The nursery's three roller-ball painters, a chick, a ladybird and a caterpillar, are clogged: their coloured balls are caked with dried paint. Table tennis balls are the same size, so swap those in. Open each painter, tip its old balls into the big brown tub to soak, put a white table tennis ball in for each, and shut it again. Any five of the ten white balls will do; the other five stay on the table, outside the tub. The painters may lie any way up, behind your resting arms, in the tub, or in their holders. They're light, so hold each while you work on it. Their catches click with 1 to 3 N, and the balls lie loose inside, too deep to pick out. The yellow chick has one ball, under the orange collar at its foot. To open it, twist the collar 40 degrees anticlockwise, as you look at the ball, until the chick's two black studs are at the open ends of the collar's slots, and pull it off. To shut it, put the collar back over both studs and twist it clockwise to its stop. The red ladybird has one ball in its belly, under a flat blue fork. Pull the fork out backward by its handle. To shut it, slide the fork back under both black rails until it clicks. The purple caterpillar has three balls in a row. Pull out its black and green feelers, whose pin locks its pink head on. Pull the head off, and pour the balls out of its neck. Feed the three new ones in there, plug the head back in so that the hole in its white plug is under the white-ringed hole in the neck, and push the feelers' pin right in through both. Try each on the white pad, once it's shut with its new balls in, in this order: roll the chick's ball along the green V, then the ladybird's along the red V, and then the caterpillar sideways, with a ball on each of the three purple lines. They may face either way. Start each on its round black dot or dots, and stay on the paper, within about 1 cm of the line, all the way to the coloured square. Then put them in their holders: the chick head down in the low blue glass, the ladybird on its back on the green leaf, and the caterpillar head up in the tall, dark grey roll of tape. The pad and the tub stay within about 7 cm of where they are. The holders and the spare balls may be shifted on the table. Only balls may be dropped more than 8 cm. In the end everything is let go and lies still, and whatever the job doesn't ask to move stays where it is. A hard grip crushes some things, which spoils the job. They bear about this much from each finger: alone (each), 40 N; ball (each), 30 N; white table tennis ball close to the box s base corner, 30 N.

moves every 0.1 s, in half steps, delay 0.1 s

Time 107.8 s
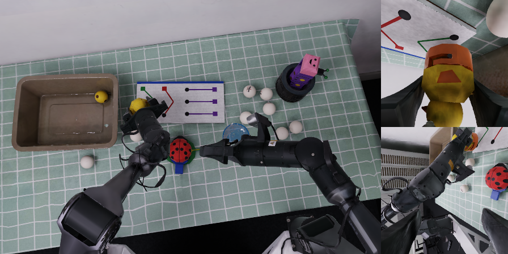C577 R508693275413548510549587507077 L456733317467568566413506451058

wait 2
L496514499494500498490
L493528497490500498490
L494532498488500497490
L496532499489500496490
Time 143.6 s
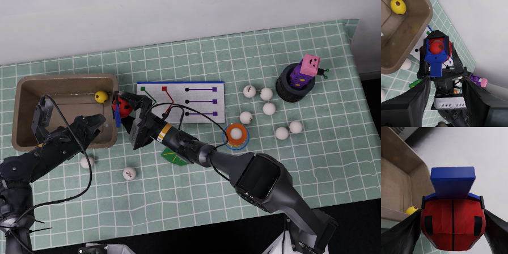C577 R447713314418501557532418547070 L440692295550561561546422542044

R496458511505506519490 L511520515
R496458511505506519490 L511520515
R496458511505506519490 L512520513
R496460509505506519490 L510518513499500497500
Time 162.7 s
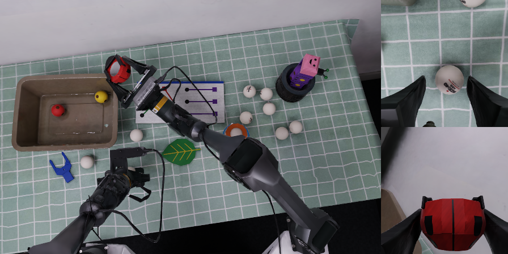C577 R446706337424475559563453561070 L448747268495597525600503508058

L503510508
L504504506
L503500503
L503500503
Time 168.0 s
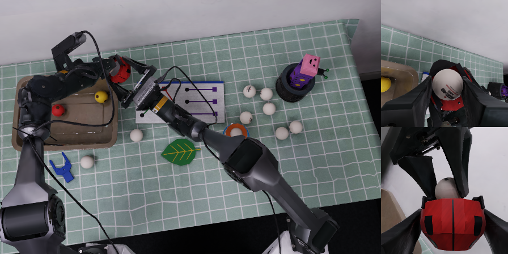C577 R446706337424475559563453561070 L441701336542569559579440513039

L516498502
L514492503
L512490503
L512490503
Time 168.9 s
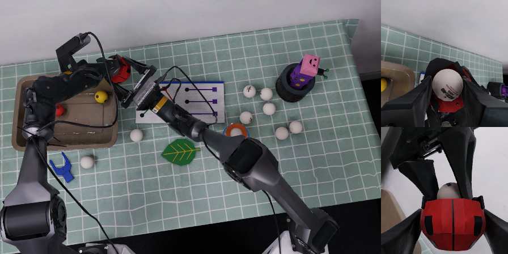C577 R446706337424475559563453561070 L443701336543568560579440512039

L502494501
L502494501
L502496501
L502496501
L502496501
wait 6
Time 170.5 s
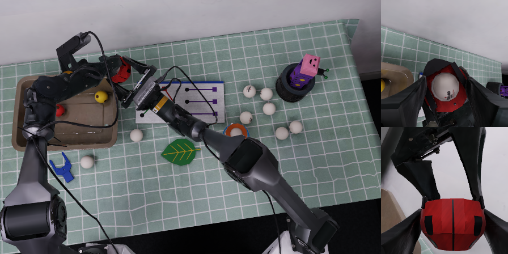C577 R446706337424475560563453561070 L443701336543567560579439511056

hold
hold
L482482502
L465460501
R499500491501500496490 L446462479499496502500
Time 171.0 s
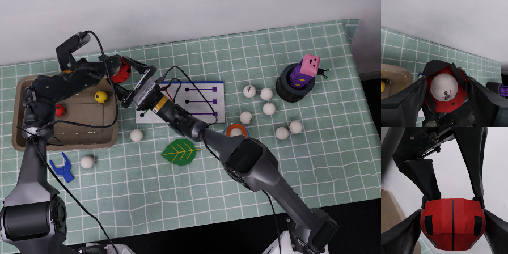C577 R446706337424475560563453561070 L442697337543566561579439509056

R497500481506502491490 L435480453498492506500
R497500481506502491490 L450496452496492505500
R496502479506502490490 L460514443499492508500
R497502475506502490490 L464528434498490510500
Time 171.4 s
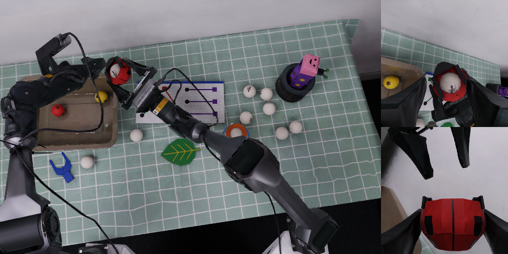C577 R446706335423477559561448560070 L434694330540567562579440513056

R498502473507504488490 L460536426499488513500
R498502482506502491490 L467524453501490509500
R499500480506502491490 L469524453503488510500
R500502478506504490490 L468528444504486512500
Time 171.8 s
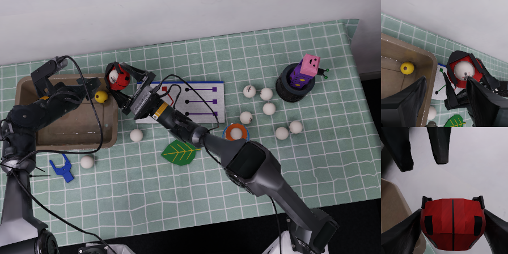C577 R446706331422480559558442557070 L430698320533569564582445517056

R500502474508504486490 L465536432502484516500
R497502480506502490490 L472526452502488512500
R498502478506502490490 L470526451501488513500
R500504478504504489490 L465528441502486516500
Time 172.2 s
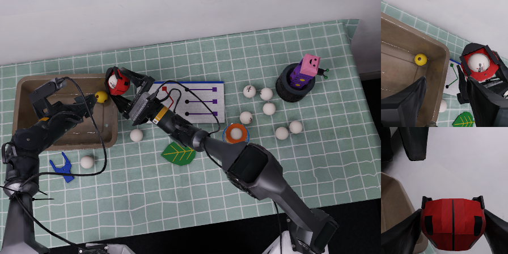C577 R446706328422482559555436554070 L426702310525570567584451521056

R500508474506504485490 L462534429503482520500
R497506480504502489490 L469528449502486516500
R498506478505502487490 L464526449503486520500
R500508474505502487490 L459526441505484526500
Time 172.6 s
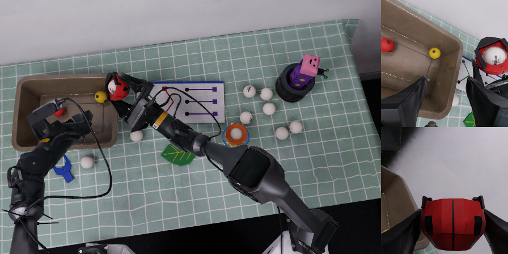C577 R446706324421485560552430550070 L422706300513571569586457527056

R500510474506504485490 L455528435506484528500
R498510471507504483490 L454538437506482528500
R499510470507504481490 L453544438506480528500
R500508472507504483490 L456546442505480526500
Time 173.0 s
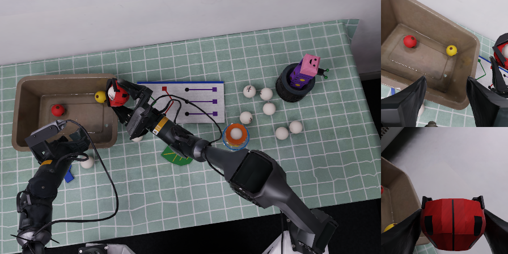C577 R446707319421488560546424546070 L416711289496569572589469534056

R501508481504502489490 L462552448499482523500
R501506492 L467560453494484519500
R501506498 L470568451491482516500
R500506500 L477550465493488512500
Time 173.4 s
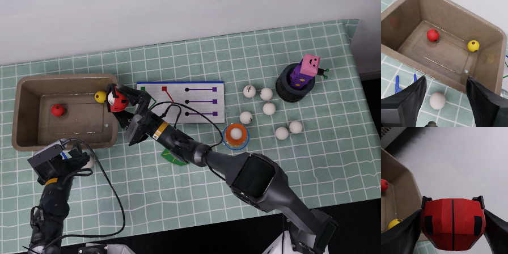C577 R446707317421490560543421543070 L411721280482569570588480542056

R500506500 L478552463487488510500
R500506500 L478562457482486508500
R500504500 L478572448477486508500
R500504500 L480558458482488508500
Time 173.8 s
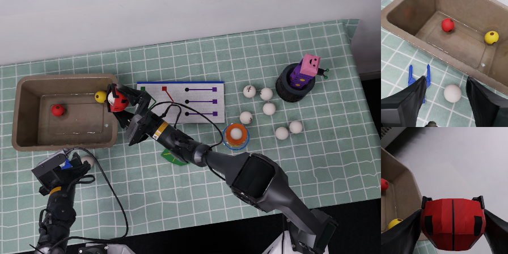C577 R446707317421491560543421543070 L408729274474572565586487549056

L483548461482490508500
L487542463483492506500
L487540463483494506500
L490538466485494505500
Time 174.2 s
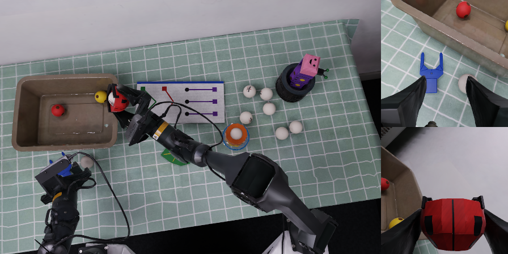C577 R446707317421491561542421544070 L406734268469576558584494554056

L490532470486494503500
L493528476488496504500
L494524478488496502500
L494524478490496503500
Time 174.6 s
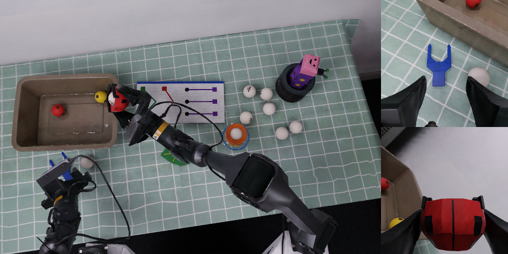C577 R446707317421491561542421544070 L405737265467578554583497555056

L494524478490496503500
L494526476490496503500
L494520483490498503500
L496514488493500501500
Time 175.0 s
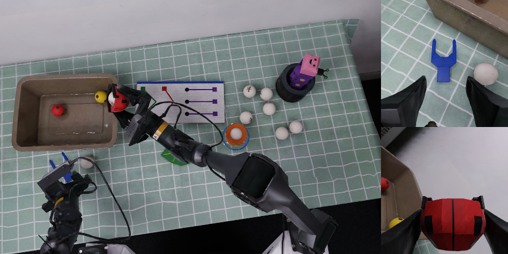C577 R446707317421491561542421544070 L404739263465579551582499557056

L497512490495500502500
L497510490
L497512490
L499512491
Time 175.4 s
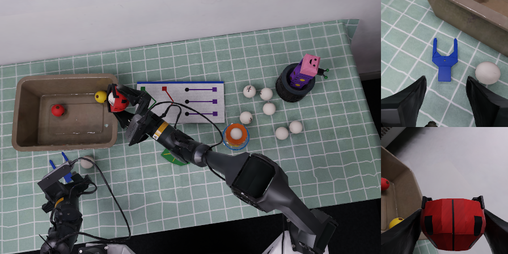C577 R446707317421491561542421544070 L404740263465579550582500557056

L499508493
L500504496
hold
hold
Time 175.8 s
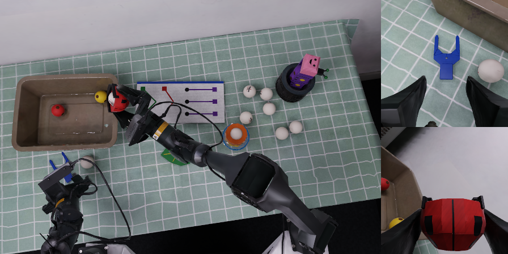C577 R446707317421491561542421544070 L404741262464580549582501557056

hold
hold
hold
L497502503500500500490
L496506505500500500490
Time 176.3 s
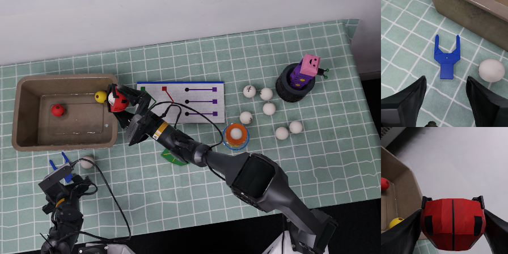C577 R446707317421491561542421544070 L404741262465580549582502557051

L493512508500500500493
L489514511
L488518515
L487518516
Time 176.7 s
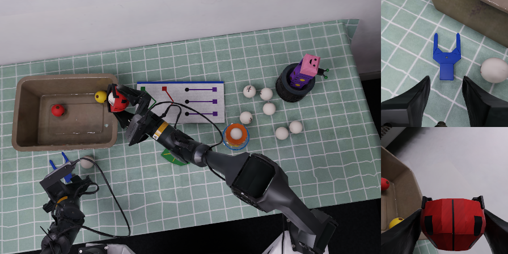C577 R446707317421491561542421544070 L403744263465581548583503556045

L487514516
L489510517
L489508517
L488506519
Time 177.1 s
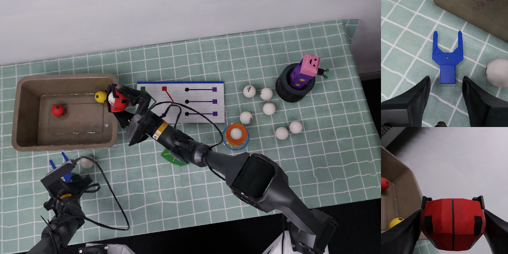C577 R446707317421491561542421544070 L402747264465581547583503556045

L488506519
L488506519
L489504517
L490498513
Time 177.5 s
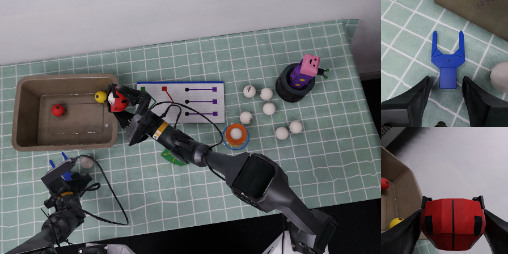C577 R446707317421491561542421544070 L401750265465581547583503556045

L494496510
L494494509
L494494509
L494494509
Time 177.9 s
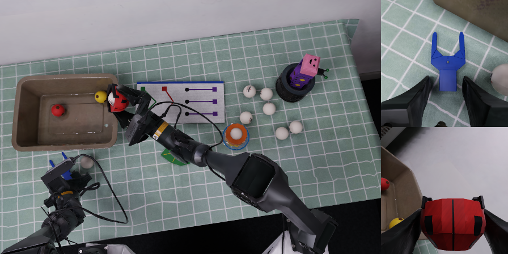C577 R446707317421491561542421544070 L401750266465581548583503556045

L495496507
L496496505
hold
hold
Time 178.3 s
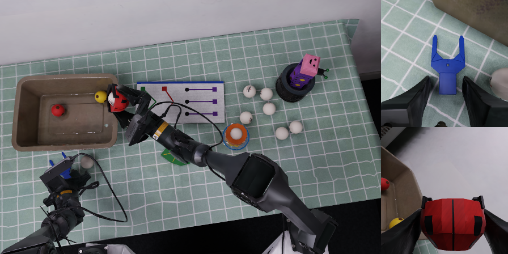C577 R446707317421491561542421544070 L400749267464580548582502557045

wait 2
L500500500500500500490
L500500500500500500490
L500500500500500500481
L500500500500500500481
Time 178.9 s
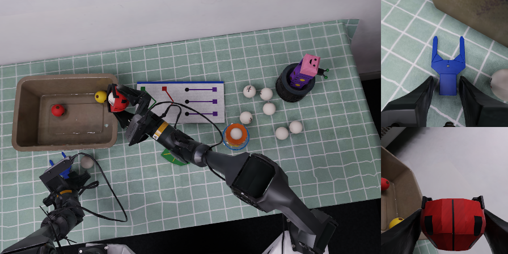C577 R446707317421491561542421544070 L400749267464580548582502557028

L500500500500500500482
L500500500500500500484
L500500500500500500490
L500500500500500500490
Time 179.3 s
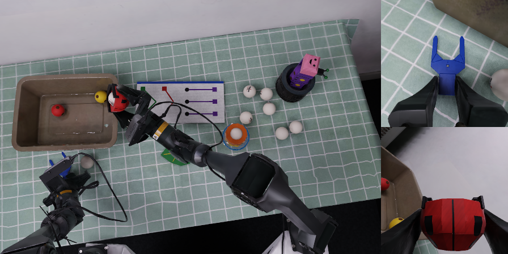C577 R446707317421491561542421544070 L400749267464580548582502557023

L500484500500500500490
L500468500
L501460498
L502460494
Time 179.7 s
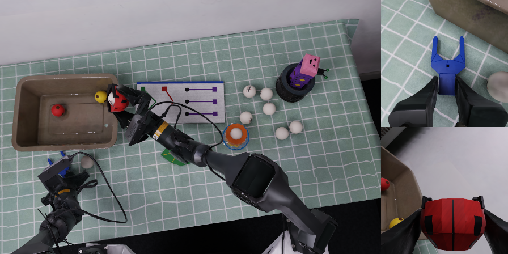C577 R446707317421491561542421544070 L399745267464579549582502557023

L493464491498494499490
L483466489499490502490
L458460481506478502490
L439452474512468503490
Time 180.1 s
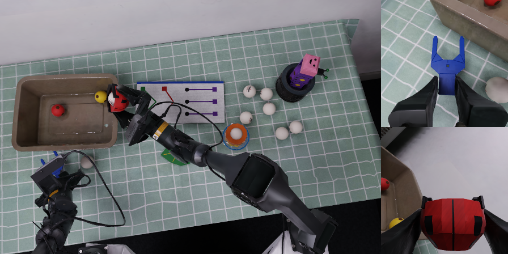C577 R446707317421491561542421544070 L396739266459578547578504562023

L433450467516462502490
L436452466518462503490
L454466475514472501490
L453466473514470501490
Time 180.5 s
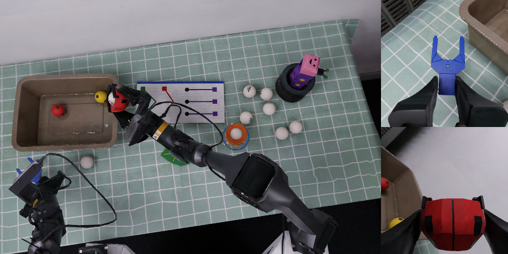C577 R446707317421491561542421544070 L385731260448573544564499577023

L447462466516466502490
L458468470514472503490
L456466465514470503490
L452462459517466505490
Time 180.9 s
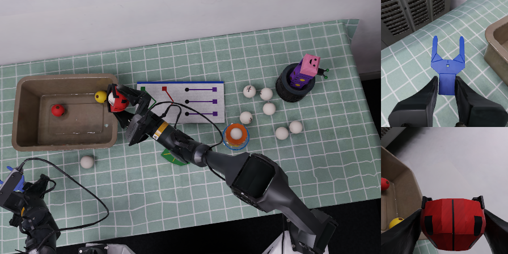C577 R446707317421491561542421544070 L377727255440570539550495586023

L461468467514474503490
L462466461516472504490
L456462454517468505490
L467468465516474504490
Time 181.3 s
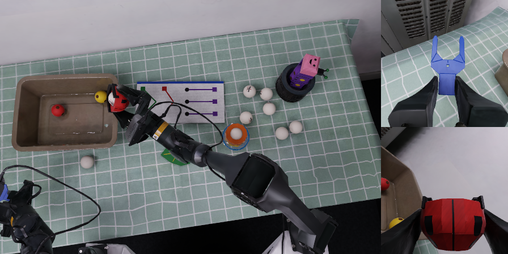C577 R446707317421491561542421544070 L369722248432565533534489593023

L466466461517472505490
L464462451519466506490
L471468460517472505490
L472466457519472507490
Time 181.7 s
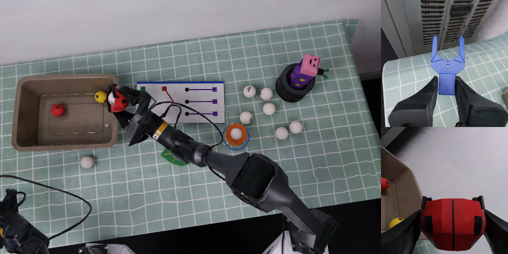C577 R446707317421491561542421544070 L364717241425561526518482597023

L469460449520468508490
L475466460517474507490
L475464454516474509490
L475458445520468510490
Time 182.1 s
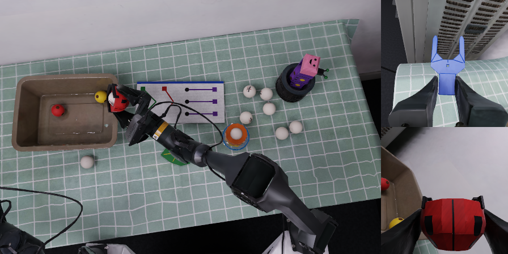C577 R446707317421491561542421544070 L359712233419556518504474597023

L480466458519474507490
L482462454520474510490
L479456444523468511490
L479446434526464515490
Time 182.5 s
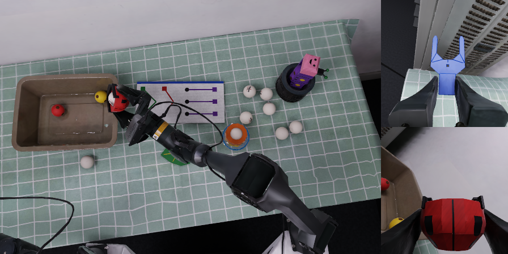C577 R446707317421491561542421544070 L355707224414551509488464593023

L481442430528464517490
L485438429527464519490
L488438433529466520490
L491434436530468521490
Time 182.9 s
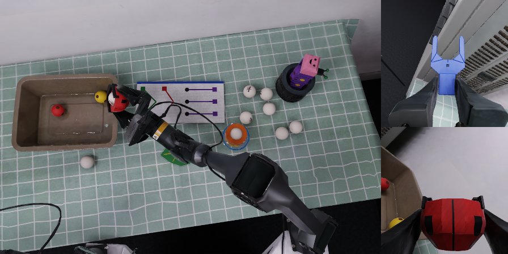C577 R446707317421491561542421544070 L352698211409542496473450582023

L495432438530470523490
L497426447531474525490
L498424456535478527490
L499416470536484529490
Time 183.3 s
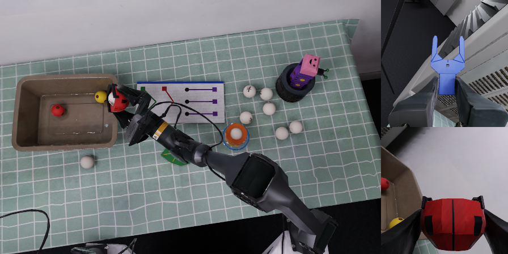C577 R446707317421491561542421544070 L351687199407532482465433565023

L499412480538490530490
L498404499538500530490
L496400516538508530490
L496430520526510521490
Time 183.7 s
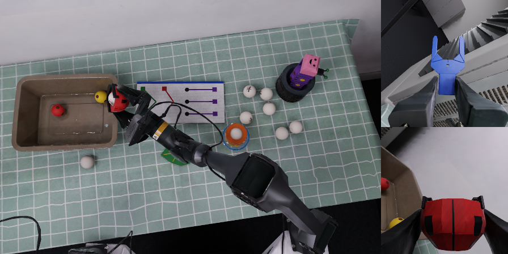C577 R446707317421491561542421544070 L351672195404520482474416548023

L499464519516508513490
L501486513507506505490
L502492512503506503490
L502492512499506502490
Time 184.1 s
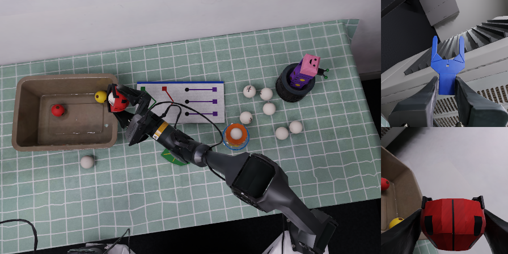C577 R446707317421491561542421544070 L350668196403517484478412542023

L502492512499506502490
L501494509
L500496506
L500498504
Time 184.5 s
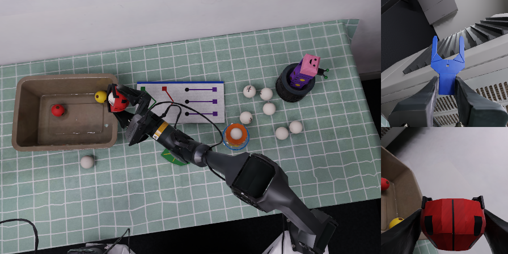C577 R446707317421491561542421544070 L350668197402516486480412543023

hold
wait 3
L497468518512508509490
L497436535523516518490
L497416561530528521490
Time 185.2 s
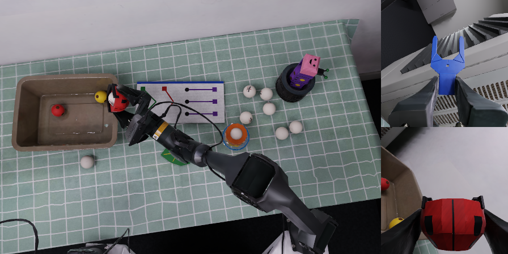C577 R446707317421491561542421544070 L350663199401512490485410540023

L498416577531534519490
L502424587528540516490
L506432593525542512490
L510446594519544507490
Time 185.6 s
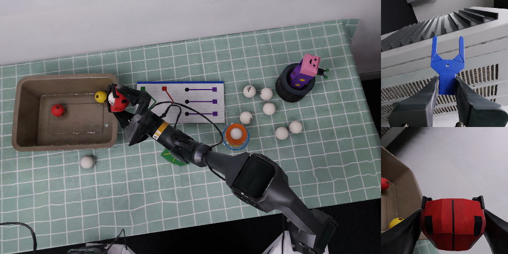C577 R446707317421491561542421544070 L350649212401500511502403524023

L513456591513542505490
L512468574509534504490
L515474575506534502490
L516478578506534500490
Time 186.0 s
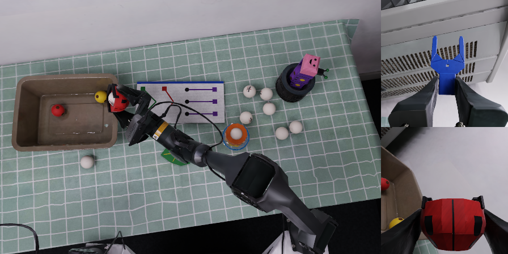C577 R446707317421491561542421544070 L353640225405494531512402518023

L513484570508532497490
L517490571504534495490
L521492577502536494490
L519496570501532496490
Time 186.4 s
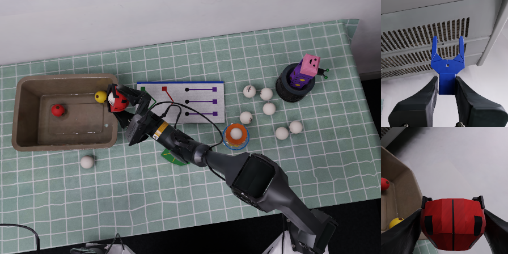C577 R446707317421491561542421544070 L357636237413492549516402511023

L523500572500534496490
L529502574500536496490
L527502567500532494490
L531506568499534493490
